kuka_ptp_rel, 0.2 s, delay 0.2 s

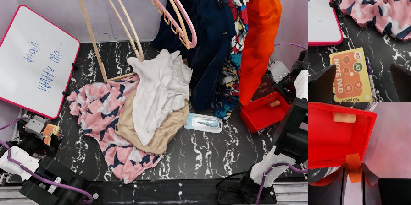R joints -27 98 76 -46 -1 -65, 325 -509 119, 33 -17 -93, 55 -77 34, 22. L joints 61 61 31 -43 63 81, 207 400 103, 85 -32 -43, -42 -89 -17, 90. Camera -173 8 957, 51 0 -86, -2 -100 -1

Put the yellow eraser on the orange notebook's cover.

R: PTP_REL {A1 -0.70, A2 -2.28, A3 -1.05, A4 -1.70, A5 -0.52, A6 4.11}
R: GRIP(9.6)
L: PTP_REL {A1 -5.07, A2 -1.87, A3 -1.15, A4 3.31, A5 0.15, A6 -5.05}
L: GRIP(69.7)
